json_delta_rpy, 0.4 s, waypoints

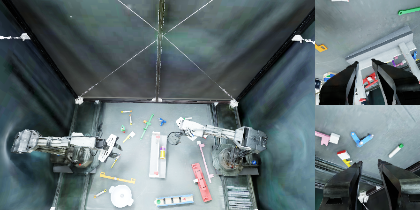R 157 -199 143, 18 -21 -96, 79 61 1, 22. L 7 214 168, 2 -45 -89, 88 -41 22, 18. Camera -219 19 1244, 45 -2 -89, 1 -100 2

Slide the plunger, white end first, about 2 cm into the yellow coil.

{"right": {"position": {"x": 135.8, "y": -7.6, "z": -79.8}, "rotation": {"roll": -0.1, "pitch": 2.0, "yaw": -30.5}, "grip": 0.33}, "left": {"rotation": {"roll": -0.1, "pitch": 0.0, "yaw": -0.1}}}
